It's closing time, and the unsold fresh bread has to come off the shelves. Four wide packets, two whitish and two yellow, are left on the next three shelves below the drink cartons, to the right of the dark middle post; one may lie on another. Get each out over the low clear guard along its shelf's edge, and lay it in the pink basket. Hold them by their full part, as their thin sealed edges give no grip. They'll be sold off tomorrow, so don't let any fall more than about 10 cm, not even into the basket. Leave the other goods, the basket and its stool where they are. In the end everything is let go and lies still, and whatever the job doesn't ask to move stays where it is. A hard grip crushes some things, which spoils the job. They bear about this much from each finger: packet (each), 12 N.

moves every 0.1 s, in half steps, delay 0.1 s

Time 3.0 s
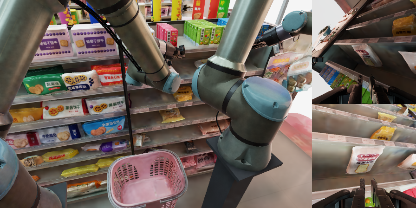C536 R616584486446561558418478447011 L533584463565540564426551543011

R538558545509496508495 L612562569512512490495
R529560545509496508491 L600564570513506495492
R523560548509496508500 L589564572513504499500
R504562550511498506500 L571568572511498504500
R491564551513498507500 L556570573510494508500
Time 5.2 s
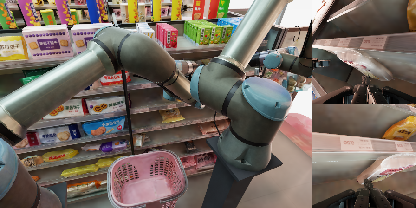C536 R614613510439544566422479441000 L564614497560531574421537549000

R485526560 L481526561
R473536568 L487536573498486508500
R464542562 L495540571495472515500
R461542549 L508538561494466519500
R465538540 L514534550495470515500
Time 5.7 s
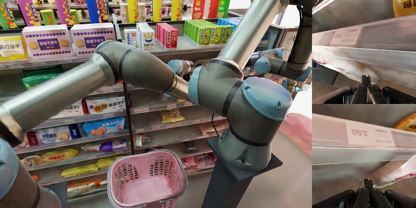C536 R608620523438543566422480441000 L561621512550536579414533539000

R468526518 L520522529498482510500
R469516502 L526514512499490504500
R477506493 L524506501
R483504494 L520502502
R493502496 L510502500
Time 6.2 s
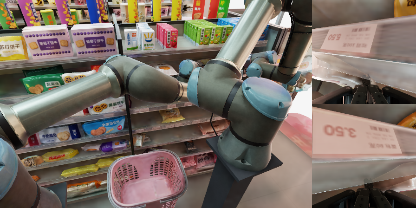C536 R602624526438543566422479441000 L566625517538539584408528529000

R497500497 L506500499
L505500497
L503500497
L503500497
L503500497
L504494499
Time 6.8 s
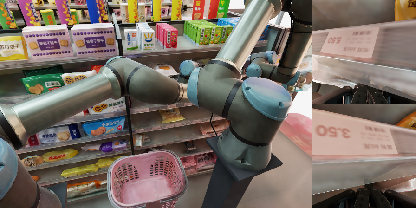C536 R601624526438543566422479441000 L566625517538540584408528528000

L504494501
R500496498498502500500 L502490502500504500500
R501490496498506500500 L502484502500506500500
R502476490500514500500 L499476504500512500500
R503468486500518500500 L498466508500516500500
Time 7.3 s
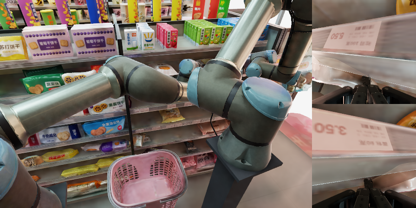C536 R601623525440544567421479443000 L567624517540540582409528531000

R503470486500516500500 L498468508500516500500
R502478490500512500500 L499476506500512500500
R501490496 L498488502500506500500
R500496498 L498494502
hold
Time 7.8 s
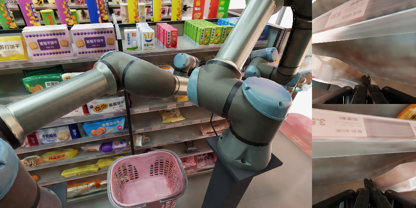C536 R602618523447544573415479451000 L567619518548540578412528539000

hold
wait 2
R492496488 L490496488
R485492474 L482492478500504500500
R466484448 L466484450
R456478429500502500500 L455476433
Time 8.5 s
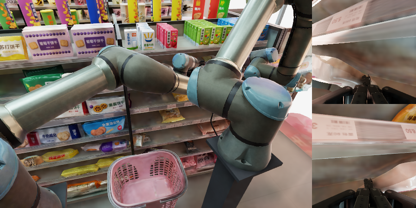C536 R600617521447544573415479451000 L565618516548540578413528539000

R446474415 L444474417500502498500
R448474415 L446470415
R447474413 L445474413
R445472413 L444472415
R441474412494500499500 L441472414494502499500
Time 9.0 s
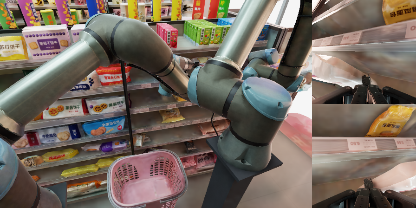C536 R588612501448544573415479452000 L552612497550540577414529541000

R437476413488500498500 L435474413488502498500
R429478411478500497500 L427476411480502498500
R423478410476500497500 L421478412476498497500
R419480411472500496500 L417478411472498496500
R419480411472500496500 L417480409472498496500
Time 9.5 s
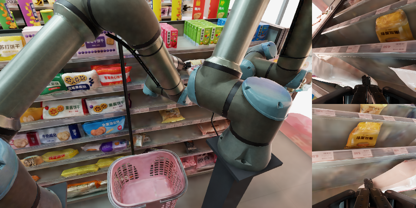C536 R572606480449555566414474455000 L537607476552548571415536538000

R419482411470500496500 L415482410472500496500
R419484409472500496500 L417486411472500498500
R424508416474500497500 L420506416472498498500
R427528421474498497500 L425526419474496499500
R433562431476498497500 L432560426476494499500
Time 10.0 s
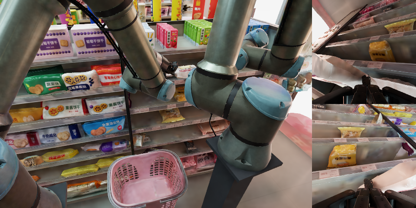C536 R555604462451568554414469461000 L520604458552561560415544529000

R438578434478496497500 L437578431477492501500
R455576452484498499500 L452574449483494503500
R469558465488498499500 L465560462489496502500
R485530485 L483532484
R493514492 L491518492
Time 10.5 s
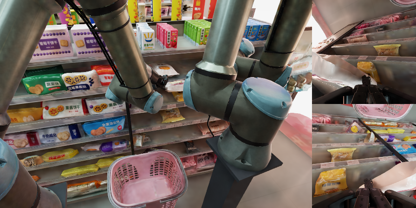C536 R543619449451577541414464464000 L508619443550569552414548518000

L498504502
L498504502
L498504502
L496504499
hold
R490516492498500500500 L490518490496498501500
R481534482494498499500 L482536480492498500500
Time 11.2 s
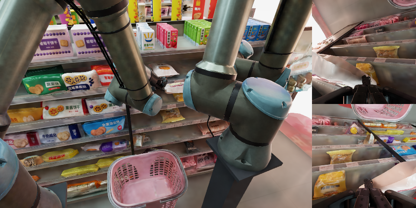C536 R542620448451577541414464464000 L507620443550570552414548518000

R462572459486498497500 L462574457485494501500
R448596446482496498500 L449598442481494502500
R438616436478496497500 L439616430477492503500
R438616436478496497500 L439616430477492503500
R438618434478496495500 L440618428477492503500
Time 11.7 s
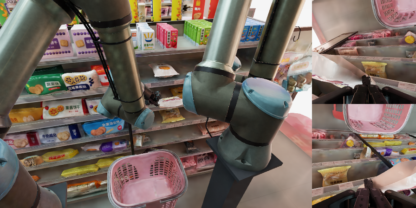C536 R532638438451582530414461467000 L497639432546577544413548508000

R438618436478496495500 L440616428479494504500
R440618436478494495500 L439616430477494501500
R438616436478496495500 L439616430477494501500
R438616434478496495500 L439616430477494501500
R438616436478496495500 L438616428477494501500
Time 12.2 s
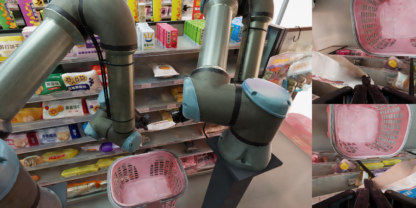C536 R520663425453587516414459470000 L485663417543584533412547495000

R440618436478496495500 L439616430477494501500
R441618439479496493500 L441618432477494501500
R447620444481496494500 L447618442479496502500
R451622451482496496500 L452620447481496502500
R466596466486498497500 L467594462485498501500
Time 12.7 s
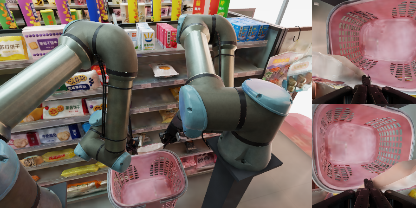C536 R505692409457590498413458475000 L470693401541589518412544483000

R478570479490498498500 L477570475490498500500
R491532492 L490532490
R497516495 L495514495
R500500500
hold
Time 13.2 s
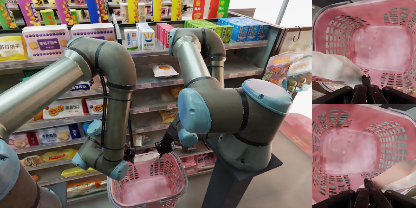C536 R501704405458591492413458476000 L466704396540590514412543479000

hold
R498518500 L498520500
R496538499 L497538497
R493582496502500500500 L493582496502500500500
R491610496 L491608496
R493634496504500501500 L492634498504500501500
R496634501 L495636503
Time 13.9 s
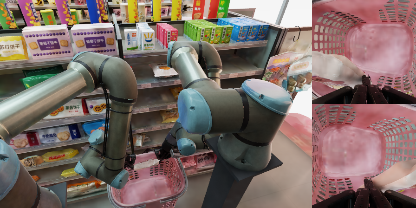C536 R500719405458591493413458475000 L465719396540590514412543479000

R497636503 L499638504
R497636503502500500500 L499638504502500502500
R500634502502500498500 L498632502501500504500
R500628500503500497500 L498628502501500506500
R503606495500500490500 L499606496496498509500
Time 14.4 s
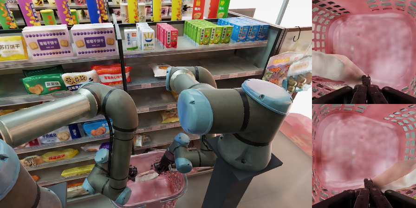C536 R500747406458591495413458475000 L465747397539591516411542480000

R504586491501500488500 L498588491494498511500
R510560473493500484500 L501560474486498509500
R513546460487500485500 L507546458480500508500
R515540450479500483500 L511540447474500505500
R515542450476500487500 L513542450473502502500
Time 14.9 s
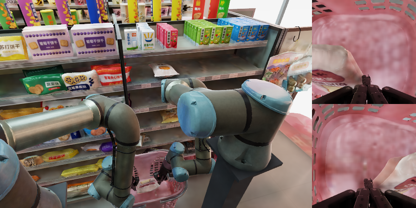C536 R502767401468594491409467476000 L465767391532594507409533476000

R511548455473500484500 L511548455466502507500
R511552459471500482500 L511550459462504514500
R507544475479498483500 L507542475469504520500
R505532487488498487500 L506528491482504519500
R501516494495498493500 L504512501492502510500
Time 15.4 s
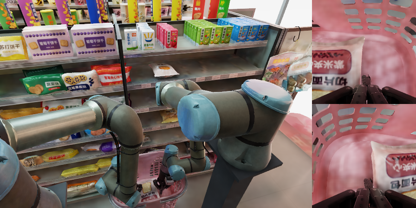C536 R504777393480594473405475482000 L467777382523596483406517472000

R501508496 L503504503
L503498505
L501498506
L501498504
L501498504
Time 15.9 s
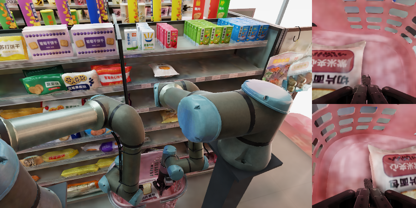C536 R504778392483594471405477481000 L467779382520596480405514472000

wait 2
R500504500 L500502500
R500506500 L500506498
R502514500498500500500 L498514498498500500500
R502518498496500499500 L497522493496500501500
R508508500498498491500 L490512492495502503500
